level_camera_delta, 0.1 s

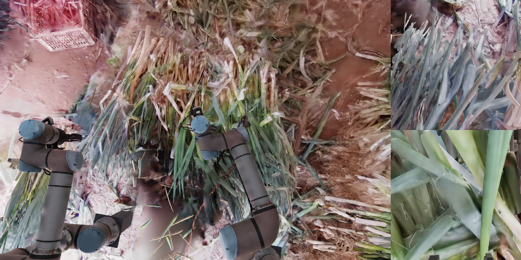R 42 1357 248, 9 98 15, -97 6 23, 43. L -609 1217 152, -1 100 -1, -100 -1 -9, 88. Camera 1937, 0 99 17, 100 0 0

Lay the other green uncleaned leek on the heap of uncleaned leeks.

R578453433497497503499 L500500500500500500499
